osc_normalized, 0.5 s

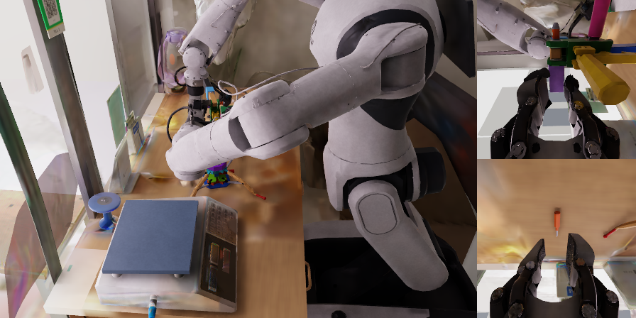R 483 -235 92, 3 3 -100, -3 100 3, 30. L 425 -3 279, 3 -100 -1, 2 1 -100, 19. Camera 245 1013 825, 6 -81 -58, -100 -7 0

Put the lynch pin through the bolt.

[0.002, -0.004, -0.104, -0.030, 0.028, -0.027, 0.50, 0.000, 0.000, 0.000, 0.000, 0.000, 0.000, 0.93]
